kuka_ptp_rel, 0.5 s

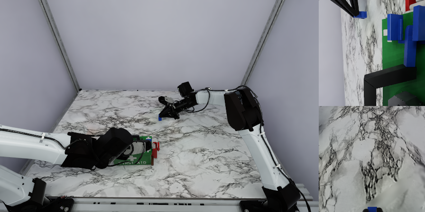R joints 28 144 112 -26 -54 -50, 440 -15 57, -9 86 -50, 100 10 0, 7. L joints -71 80 42 -8 -44 45, 221 116 140, 82 -25 -51, -53 0 -85, 9. Camera -175 -1 643, 76 0 -65, 1 -100 1

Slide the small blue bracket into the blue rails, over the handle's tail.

R: PTP_REL {A1 2.30, A2 -8.97, A3 -5.68, A4 -0.84, A5 2.32, A6 3.58}
R: GRIP(0.0)
L: PTP_REL {A1 -3.80, A2 3.95, A3 -8.08, A4 23.54, A5 -9.45, A6 10.85}
L: GRIP(0.0)
